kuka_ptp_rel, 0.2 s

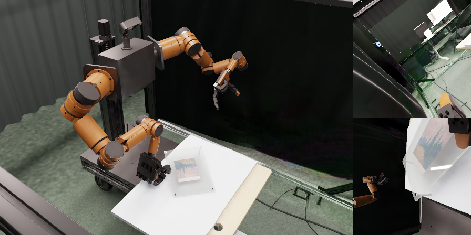R joints 144 -71 22 90 58 -110 -1, 400 -283 32, 26 85 -46, 63 22 75, 34, tips -96 -78 145, -93 -110 148, -69 -128 146, -37 -90 43, -19 -110 35. L joints -71 -54 -152 94 -108 -125 -16, 433 510 181, 93 1 -37, 1 -100 0, 151, tips -94 46 167, -183 208 115, -159 231 111, -37 91 43, -19 109 35. Camera 1210 -1358 1351, -46 68 -56, 83 56 0

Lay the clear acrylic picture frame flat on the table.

R: PTP_REL {A1 0.14, A2 -0.22, A3 -0.04, A4 -0.72, A5 -0.10, A6 0.23, A7 -0.44}
R: GRIP(33.6)
R: SET_middle({middle_x 0.8, middle_y 1.0, middle_z 0.0})
